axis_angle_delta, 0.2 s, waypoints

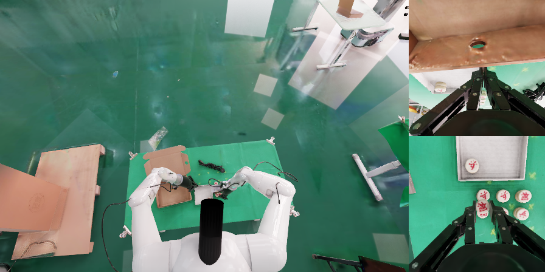R 331 -106 53, -2 27 -96, 100 2 -2, 24. L 410 56 25, 1 -45 -89, 100 2 0, 2. Camera 55 0 1442, 48 -2 -88, -7 -100 -2

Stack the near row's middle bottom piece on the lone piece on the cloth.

right position: 0.2 -2.0 -1.0; rotation: 0.37 0.79 -0.49 0.9; gripper: 2.0
left position: 0.0 0.1 0.0; rotation: 0.18 0.53 -0.83 0.7; gripper: 0.0
